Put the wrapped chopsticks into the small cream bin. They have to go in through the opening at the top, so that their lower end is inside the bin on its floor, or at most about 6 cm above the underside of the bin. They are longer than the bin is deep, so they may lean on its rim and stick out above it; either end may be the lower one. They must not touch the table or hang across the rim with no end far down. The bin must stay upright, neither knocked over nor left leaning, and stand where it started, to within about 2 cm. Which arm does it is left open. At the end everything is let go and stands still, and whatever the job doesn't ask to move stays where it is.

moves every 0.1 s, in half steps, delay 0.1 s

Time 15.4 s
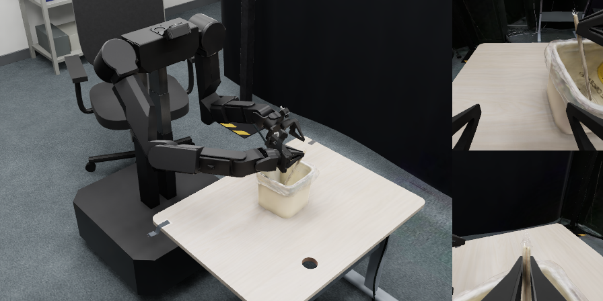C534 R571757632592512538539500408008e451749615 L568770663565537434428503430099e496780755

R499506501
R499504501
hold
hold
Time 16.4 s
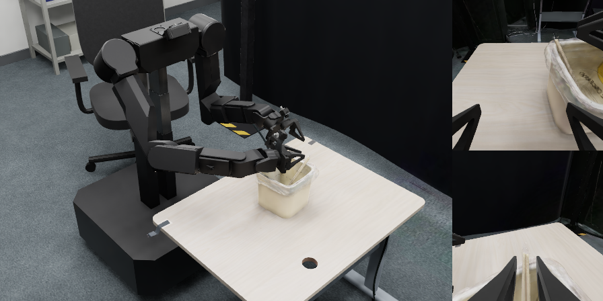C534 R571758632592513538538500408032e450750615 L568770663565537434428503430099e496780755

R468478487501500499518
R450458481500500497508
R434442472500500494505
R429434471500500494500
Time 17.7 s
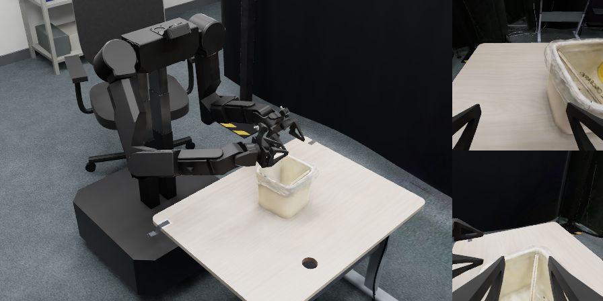C534 R554747625592513538538500408049e435753610 L568770663565537434428503430099e496780755

hold
hold
hold
hold
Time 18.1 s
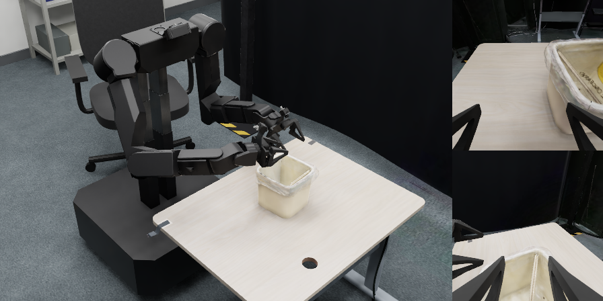C534 R554747625592513538538500408049e435753610 L568770663565537434428503430099e496780755

hold
hold
hold
hold
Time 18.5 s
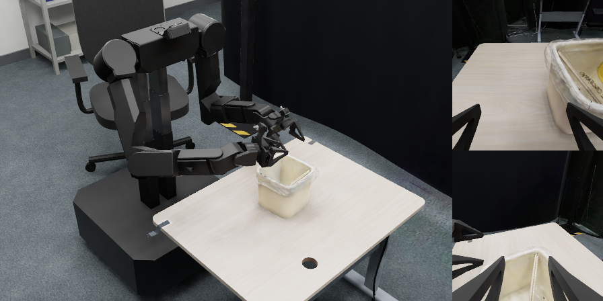C534 R554747625592513538538500408049e435753610 L568770663565537434428503430099e496780755

hold
hold
hold
hold
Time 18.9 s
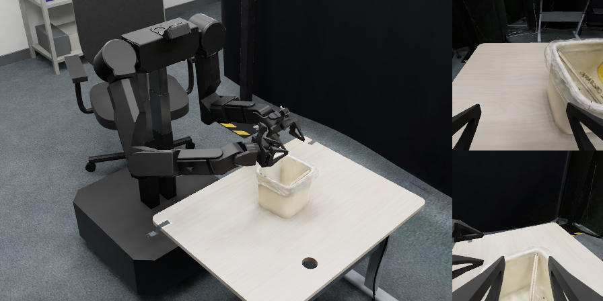C534 R554747625592513538538500408049e435753610 L568770663565537434428503430099e496780755

done
